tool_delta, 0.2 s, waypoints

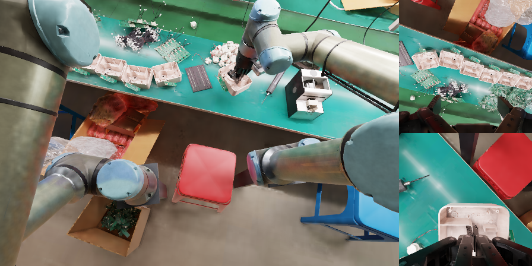R 204 649 485, 0 100 0, -84 0 -55, 3. L -308 366 423, -8 89 45, -99 -1 -15, 87. Camera 790, 6 94 35, 100 -7 0

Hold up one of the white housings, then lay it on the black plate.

R455532467500500497497
